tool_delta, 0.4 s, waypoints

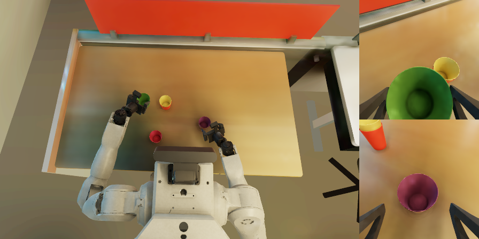R 198 1300 361, -37 55 75, 89 0 45, 89. L -203 1198 503, 46 54 71, 84 0 -54, 78. Camera 1423, 1 95 30, 100 -1 0

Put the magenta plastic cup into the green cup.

R501503510501502500501 L500502501500500500496
